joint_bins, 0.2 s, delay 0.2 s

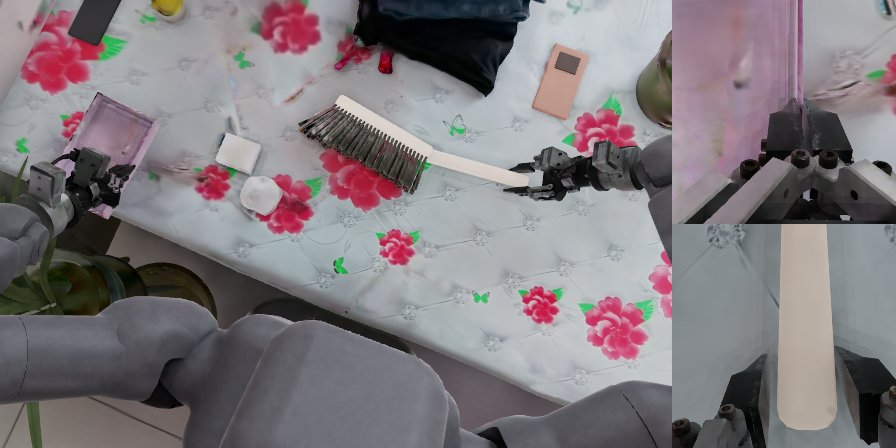R joints -134 -48 64 69 67 22 -61, 504 -187 9, -14 63 -77, 98 21 -1, 38. L joints 44 53 51 -130 -96 -20 15, 234 492 94, 64 -4 -77, -7 -100 0, 3. Camera 114 32 1093, 16 7 -98, 38 -93 0

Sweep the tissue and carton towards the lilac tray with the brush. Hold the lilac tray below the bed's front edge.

126 119 131 128 130 124 132 0 128 128 136 135 151 111 144 0
